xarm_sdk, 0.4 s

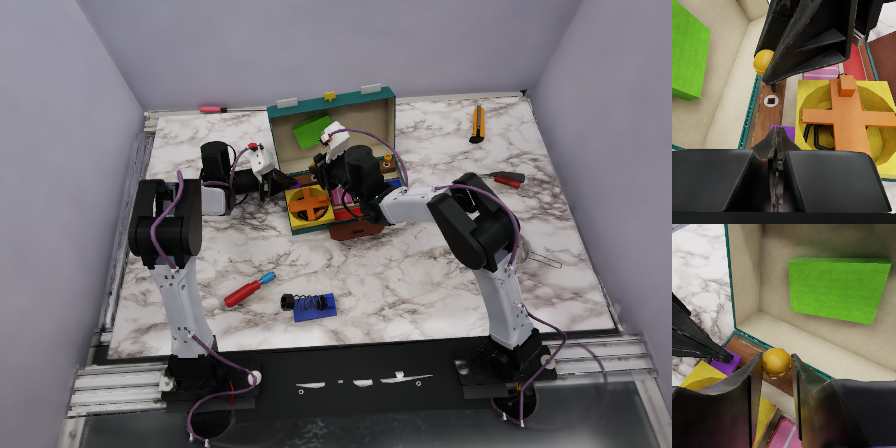R 481 66 90, 76 62 -21, 63 -77 0, 27. L 457 135 60, 25 -96 -15, -97 -25 -8, 0. Camera -127 40 890, 48 -1 -88, -5 -100 -2
right.set_servo_cartesian([481.0, 65.9, 90.0, -179.6, -77.8, 39.0])
right.set_gripper_position(255)
left.set_servo_cartesian([456.7, 135.0, 60.3, -153.4, -80.4, -102.0])
left.set_gripper_position(0)

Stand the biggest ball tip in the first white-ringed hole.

right.set_servo_cartesian([478.2, 71.9, 92.6, -180.4, -80.8, 38.7])
right.set_gripper_position(0)
left.set_servo_cartesian([452.9, 136.5, 46.7, -179.0, -79.7, -75.8])
